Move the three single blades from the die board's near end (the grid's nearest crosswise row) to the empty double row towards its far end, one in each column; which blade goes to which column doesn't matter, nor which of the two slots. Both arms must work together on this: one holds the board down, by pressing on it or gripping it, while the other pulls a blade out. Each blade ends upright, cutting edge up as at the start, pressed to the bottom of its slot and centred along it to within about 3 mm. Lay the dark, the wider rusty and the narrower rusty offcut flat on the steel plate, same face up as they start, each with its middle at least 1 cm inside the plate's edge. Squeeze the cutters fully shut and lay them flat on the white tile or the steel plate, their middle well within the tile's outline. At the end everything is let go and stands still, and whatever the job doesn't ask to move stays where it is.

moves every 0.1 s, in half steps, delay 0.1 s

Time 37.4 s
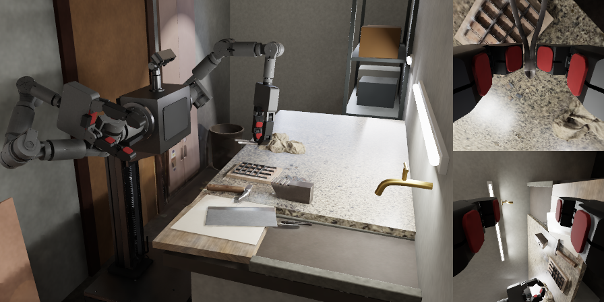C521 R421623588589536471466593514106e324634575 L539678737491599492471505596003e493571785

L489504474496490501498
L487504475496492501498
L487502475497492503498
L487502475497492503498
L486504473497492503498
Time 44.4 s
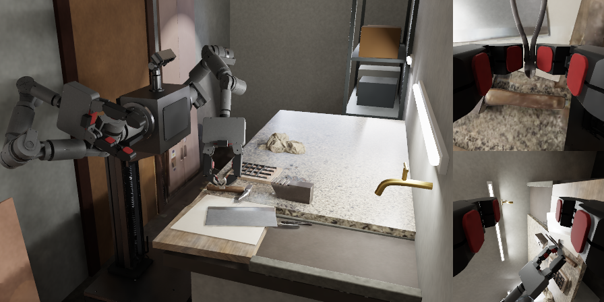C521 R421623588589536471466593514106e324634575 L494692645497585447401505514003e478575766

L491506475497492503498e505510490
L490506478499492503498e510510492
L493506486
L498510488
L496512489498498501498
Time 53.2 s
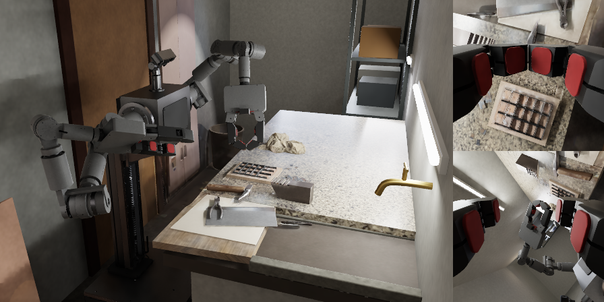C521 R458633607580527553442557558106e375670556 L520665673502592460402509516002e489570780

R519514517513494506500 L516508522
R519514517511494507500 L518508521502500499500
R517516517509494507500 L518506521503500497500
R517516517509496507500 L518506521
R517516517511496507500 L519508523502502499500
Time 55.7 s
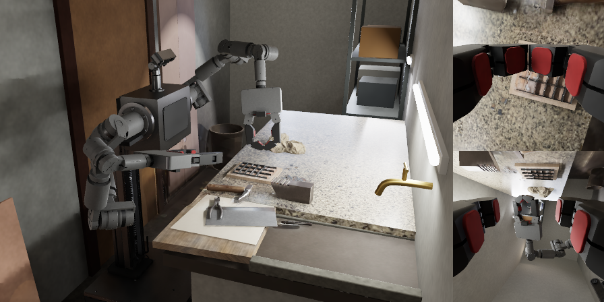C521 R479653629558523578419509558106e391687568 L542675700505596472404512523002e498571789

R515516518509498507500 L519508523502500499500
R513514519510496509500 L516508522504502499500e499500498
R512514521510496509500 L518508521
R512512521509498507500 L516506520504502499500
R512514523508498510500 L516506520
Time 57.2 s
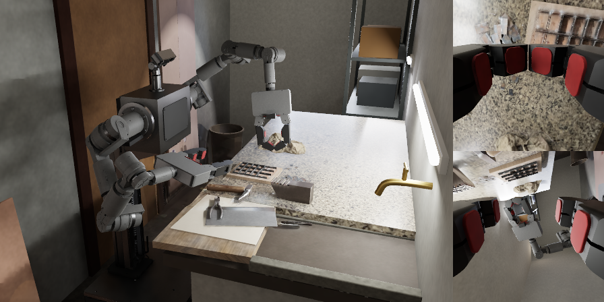C521 R487663646547517587417477550106e396694577 L555681717508597478405514527002e502573794

R506506523507500508500 L514504516502502499500
R506508528508500510500e492506507 L516506520504502499500
R505510526508498510500e493504505 L518508521
R505508526508498510500 L519508523504500499500
R506508528508500510500 L519508523
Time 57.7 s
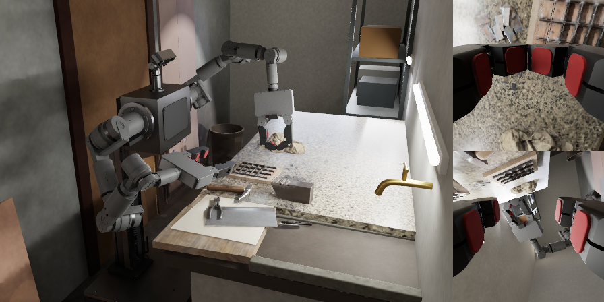C521 R489665652546515588418468548106e396695578 L559682721508598480405514529002e503573794

R503504516505500507500 L510504511
R501504515505500507500 L510504511502502499500
R500504523505500509500 L515506518
R501504527505500509500 L516508522502502499500
R502504529508500510500 L517508524503502497500
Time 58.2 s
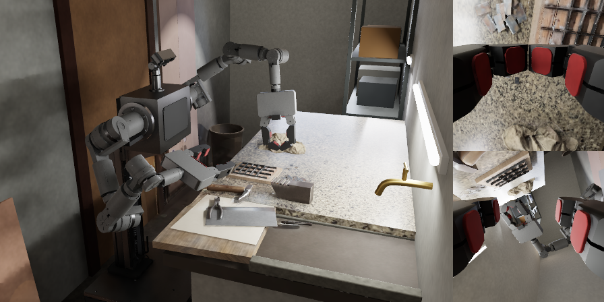C521 R490666658544514589421458546106e395697581 L563684726509598482406514530002e504574795

R502504529508500510500 L518506521
R502506529506500511500 L518506521502500499500
R501504521505500509500 L514506516e500502494
R501502521505500509500 L514506516504502499500e497502492
R501504527505500509500 L515506518
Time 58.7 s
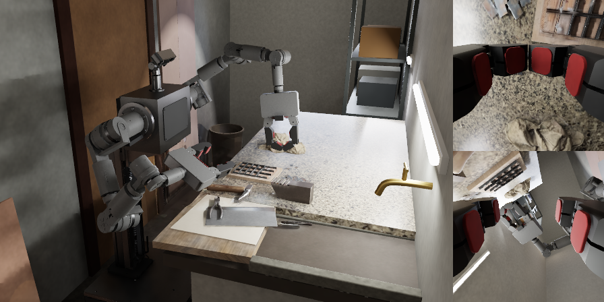C521 R490667664543513589425450543106e395699584 L567686731510598484406514531002e505575796

R500504530505500509500 L516508522
R499504528508500510500 L516508522504502499500
R499502528508500510500 L519506523
R500502530506500511500e491502503 L518508521
R500502523505500507500e491500499 L514506516502502499500
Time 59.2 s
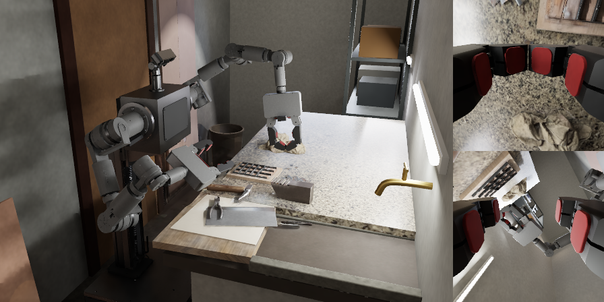C521 R490668673542511590431440539106e394701587 L571688737511599486407514533002e507576796

R499502522505500507500 L514506516e498502494
R499504526506500511500 L516508520504500499500e498500494
R499504528506502511500 L517506519
R499502528506502511500 L516508522504502499500
R499502528506500511500 L516508522
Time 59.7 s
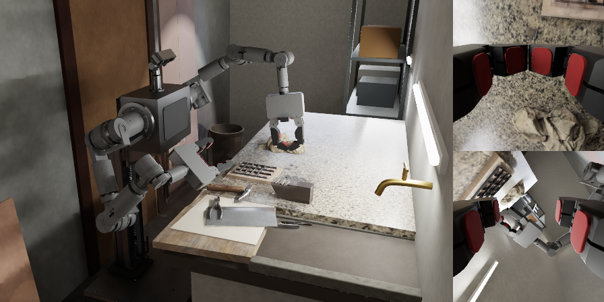C521 R490669678542510590436433537106e393701588 L575690741512599489407515534002e508577796

R499502528505500509500 L518506521501502497500
R499502522505500507500 L515506518
R500504523505500509500 L515506518502502499500
R501504527506500511500 L516506520504502499500e504506492
R499502528506500511500 L516508522e501506491
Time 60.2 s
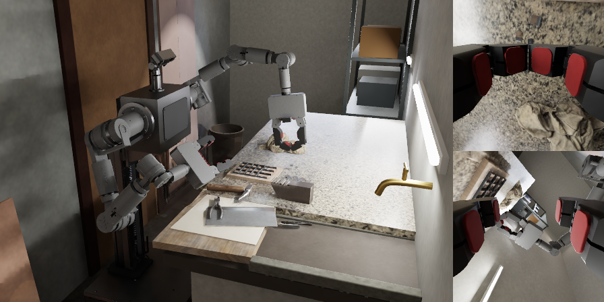C521 R490669685541509591442426534106e392703591 L579691746513599490408515536002e509578798

R499502528505500509500 L518508521504500499500
R500502530507500508500 L517506519
R500502530508502510500 L516508522502502499500
R499502522505502509500e492500503 L513508519
R499504522505500509500e496500499 L514510516504502499500
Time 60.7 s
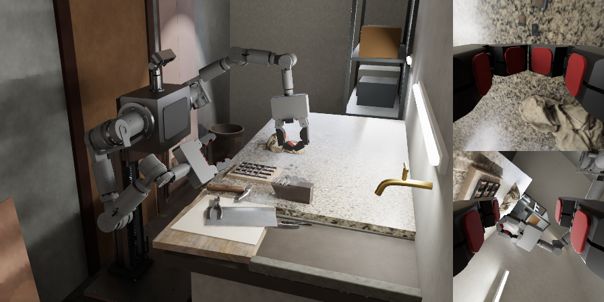C521 R489670693540507591449419529106e392704595 L584694752513599493408515537002e510580797

R500504525505500509500 L516512516
R500502517502500506500 L510508509
R501500515502500506500 L505514502
R500502523505500509500 L508522499
R500502517504500505500 L504516499
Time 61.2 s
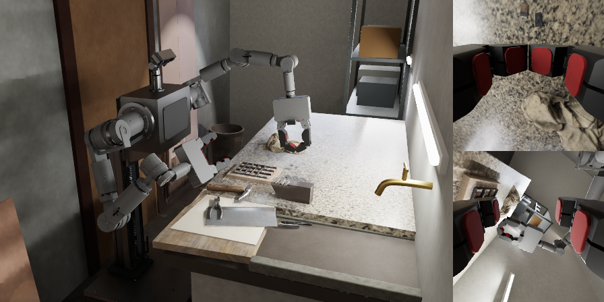C521 R490671697540507591454415527106e391705596 L587696754514599494409515538002e512582797

R500502517505500507500 L500514494e497502484
R500502523505500509500 L500518489e495504480
R498502530506500511500 L498522484
R500502530506500511500 L498524484
R500502523505500507500 L499520490
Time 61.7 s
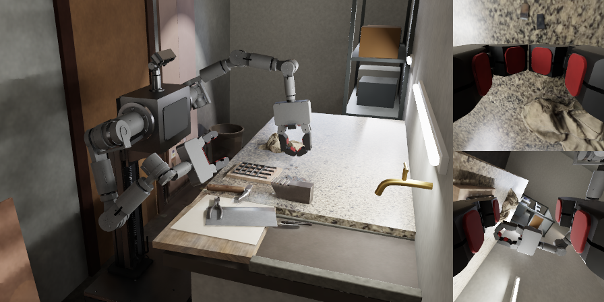C521 R489671704539506592461411523106e391706599 L587701752514599494409515538002e512583794

R499502522505502507500 L501508496
R499502526505502509500
R499504528506500511500
R499502528508500510500
R500502530508500510500
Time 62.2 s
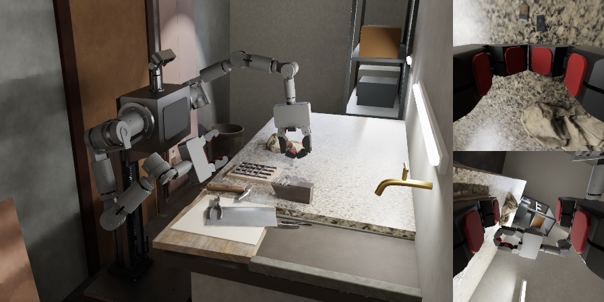C521 R489672710539505592468407518106e391707603 L587703751514599494409515538002e513584794

R500504530506500511500
R500500523505500507500
R499502522505500507500
R499502526506500511500 Le492498490
R500502530506500511500 Le492498488
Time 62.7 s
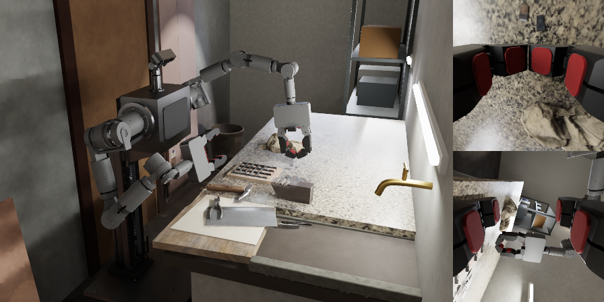C521 R489672717539503592476404513106e390709609 L587703751514599494409515538002e512584794

R500502530506502511500e496506536
R499502528506502511500e492506537
R499504528506500511500
R499502522505500507500
R500502523505500507500
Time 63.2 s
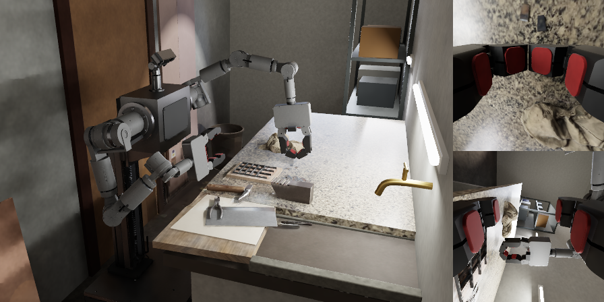C521 R489673724539502592485401508106e389710616 L587703751514599494409515537002e512584792

R500506525505500509500
R499506528506500511500
R499504528508500510500
R500504530507500508500e489502534
R501504527505502509500
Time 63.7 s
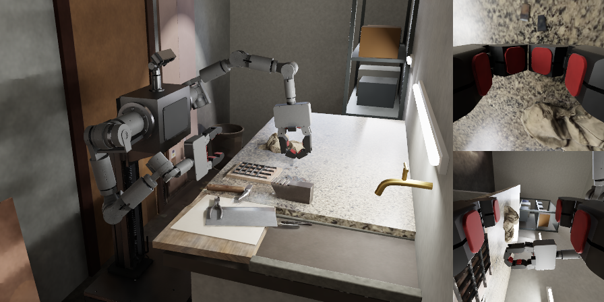C521 R489674731539500592494400503106e387710621 L587703751514599494409515537002e512584792

R502510525505502507500
R501518521502500506500
R501520521502500506500
R502514516 Le494498489
R502516512e496500489 Le492498490
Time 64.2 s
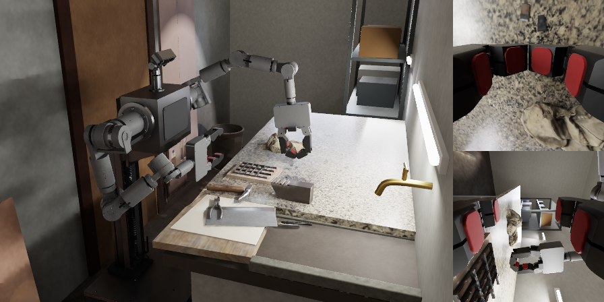C521 R489678737540500592500400500106e385710627 L587703751514599494409515538002e512584792

R504522511e495500485
R502528512
R502526512
R502524512
R502524512
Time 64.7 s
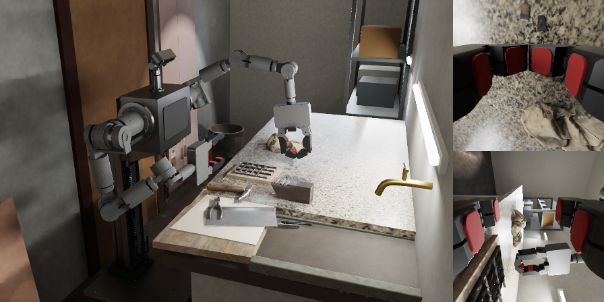C521 R490685740540500591499400500106e383710626 L587703751514599494409515537002e511584791

R502522512
R501520510
R503516508
R503514508e502500489
R503514508e502500487
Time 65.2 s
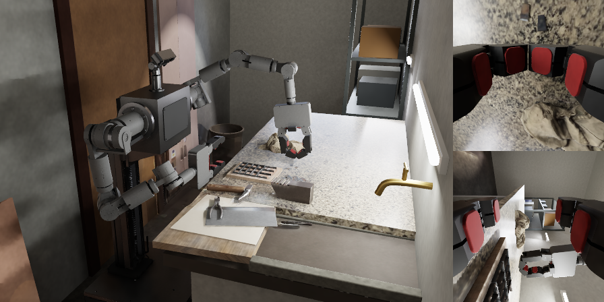C521 R491690742540500591500400500106e382710627 L587703751514599494409516537002e511584791

R500516506
R502512506
R502512506
R500510506 Le494498489
R501508504 Le494498489
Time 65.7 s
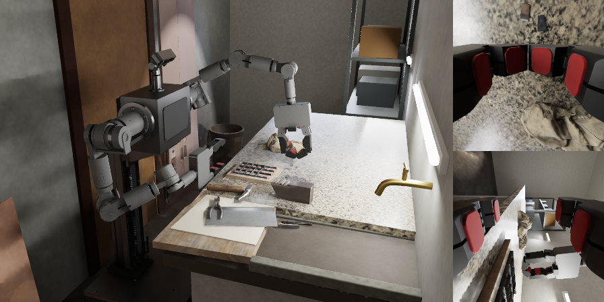C521 R491693744540500591500400500106e382710626 L587703751514599494409515538002e511584791

R501508504
R501508504
R501506504
R499504504
R499504503e504500488
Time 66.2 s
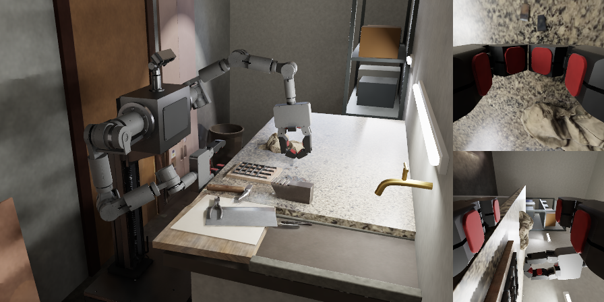C521 R492695745540500591499400500106e382710626 L587703751514599494409515538002e510584790

R501506502e504500486
R501506502
R501504502
R501504502
R501504502
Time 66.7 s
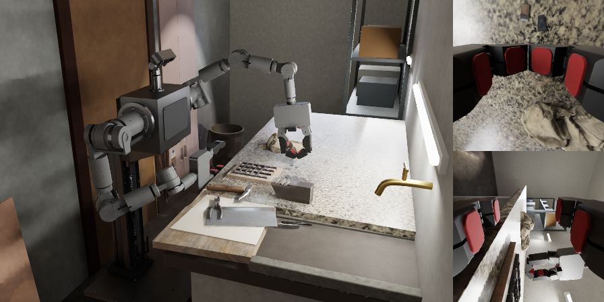C521 R491697746540500591500400500106e382710625 L587703751514599494409516537002e510584789

R501504502
R501504502
R501504502
R501504502
R499504504
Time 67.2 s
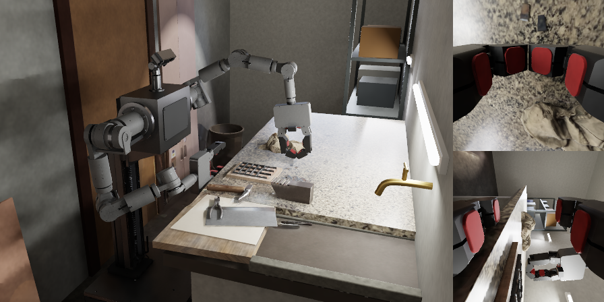C521 R492698746540500591500400500106e382710625 L587703751514599494409515537002e510584789

hold
Le495498491
Re505500490 Le495498491
Re505500490
hold
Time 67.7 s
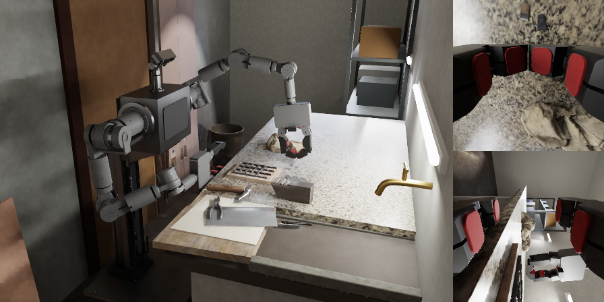C521 R491699747540500592500400500106e382710625 L587703751514599494409515538002e510584788

hold
hold
hold
R504500499
R506500498
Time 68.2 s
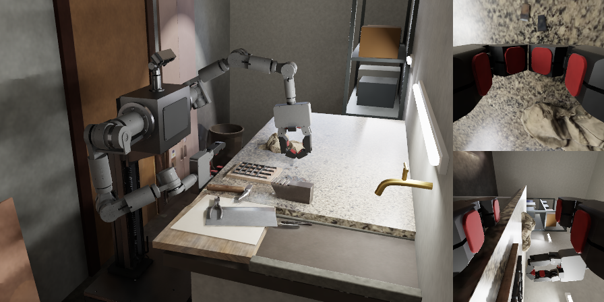C521 R492698747540500592500400500106e382710624 L587703751514599494409516537002e510584788

R506500498
R504500499
R504500499
R504500499
R506500498
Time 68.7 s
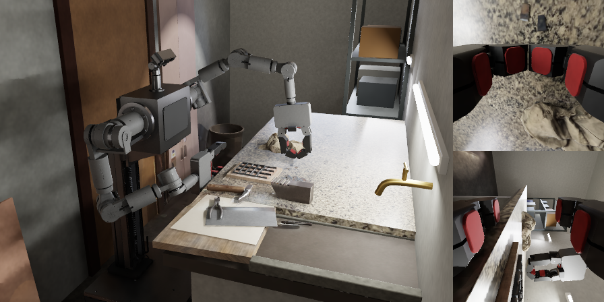C521 R493699746540500592500400500106e384710624 L587703751514599494409515537002e510584788

R506500498
R504500499
R500500500
hold
hold
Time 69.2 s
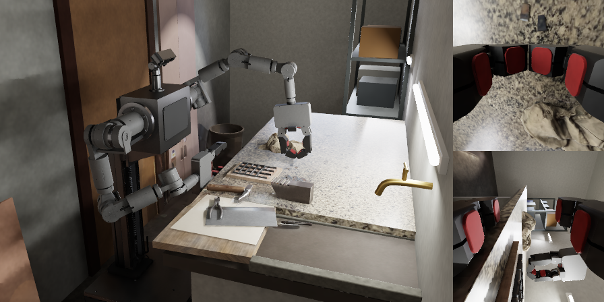C521 R493699746540500592500400500106e384710624 L587703751514599494409515537002e510584788

hold
R499504503
R495508504
R495510504
R495508504
R497506503
R497506503
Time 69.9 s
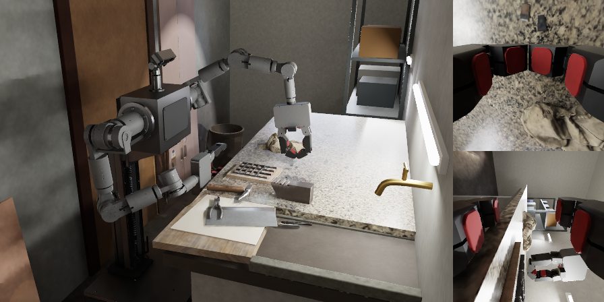C521 R493700747540500592499400500106e384710624 L587703751514599494409515537002e510584788

R499506504
R501506504
R501504504
R501506502
R499504503
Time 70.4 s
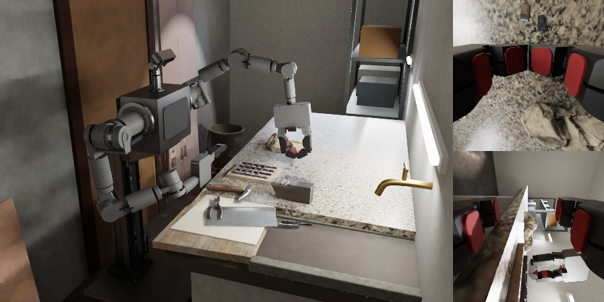C521 R493702748540500592499400500106e383710625 L587703751514599494409515537002e510584788

R499504503
R501504502
R501506502
R499504503e505500490
R499504503e505500490
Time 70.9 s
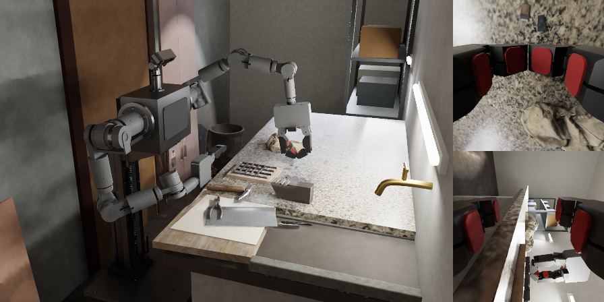C521 R493703748540500591500400500106e383710625 L587703751514599494409515538002e510584788

R501506502
R501504502
R501504502
R501504502
hold
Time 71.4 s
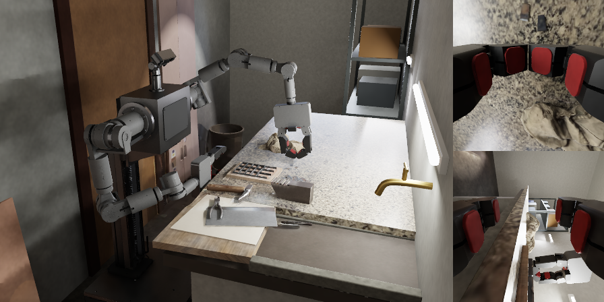C521 R493705749540500592500400500106e384710624 L587703751514599494409515538002e510584788

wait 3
L499502498
L499504496
L499504496
L497504497
L499504496
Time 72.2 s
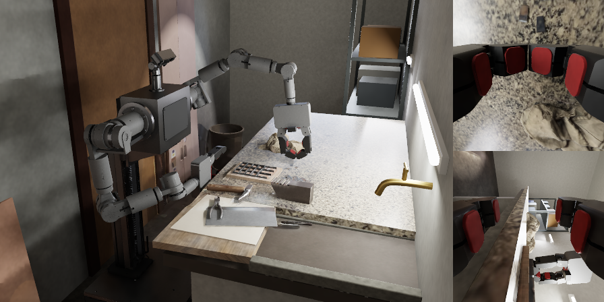C521 R493705749540500592500400500106e384710624 L586704751514599494409515538002e509584788

L499504496502498499500
L501502496
L499502498
L499504498
L499504496
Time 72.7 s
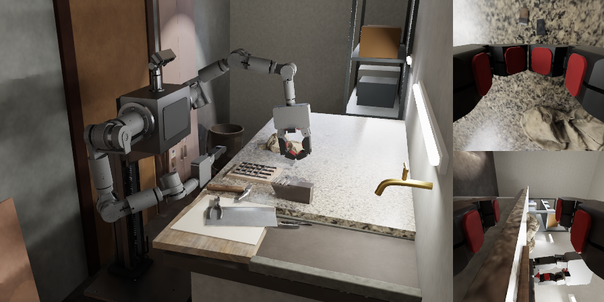C521 R493705749540500592500400500106e384710624 L586705750514599495408515537002e509585787

L499504496
L499504496
L501504496
L499504496
L499504496
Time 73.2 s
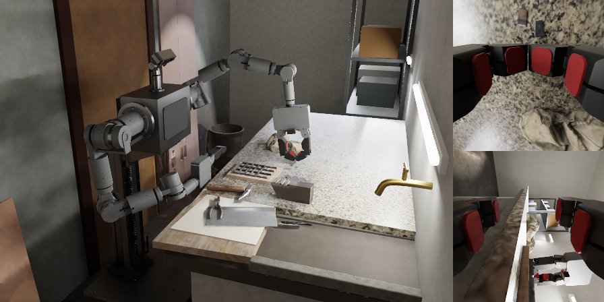C521 R493705749540500592500400500106e384710624 L586706749514599495408515537002e509585786

L499502498
L499504498
L501504496e493502487
L498504494500498500500e493502487
L497504492
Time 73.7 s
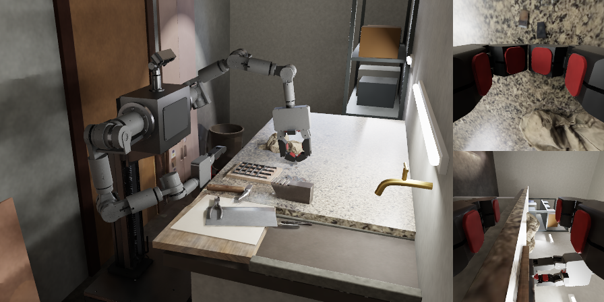C521 R493705749540500592500400500106e384710624 L586707749515599495408515537002e509585785

L499504496
L499504496
L499504496
hold
L499502498
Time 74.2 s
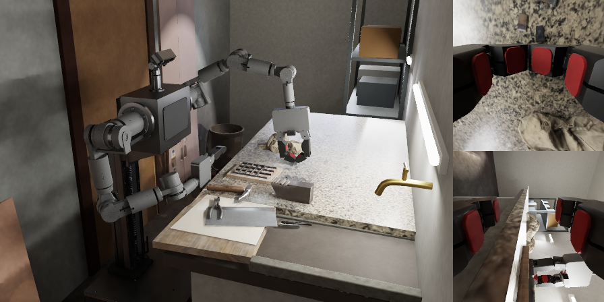C521 R493705749540500592500400500106e384710624 L586707748514599495408515537002e508586784

L499504498500498500500
L499504496
L499504496
L499504496
L499506496
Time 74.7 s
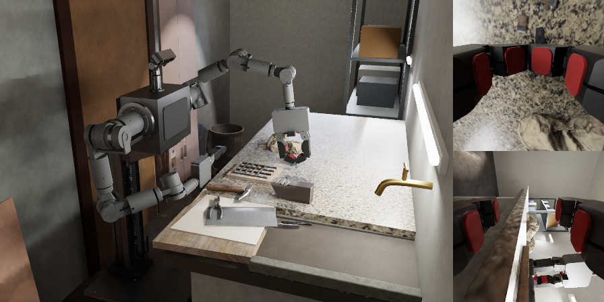C521 R493705749540500592500400500106e384710624 L585708747515599496408515536002e508586783

L499504496
L499502498
L499504498
L499506498
L499506498e494502489
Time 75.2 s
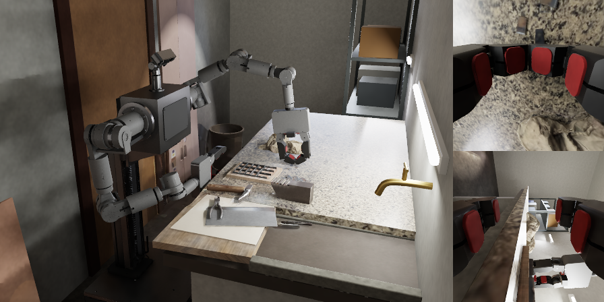C521 R493705749540500592500400500106e384710624 L585709746515599496408515536002e508586783

L499504496500498500500e493502487
L498504494
L499506498
L500500500
L500500500
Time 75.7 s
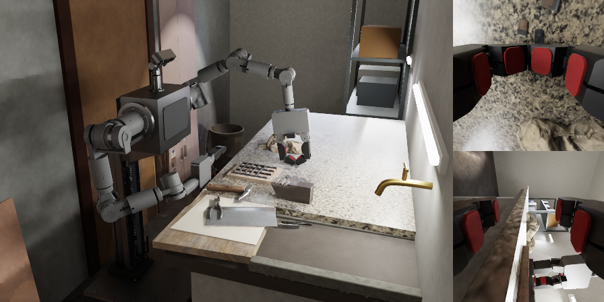C521 R493705749540500592500400500106e384710624 L585710745515599495408516535002e508587781

hold
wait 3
L500492494
L500484487
L497492492
hold
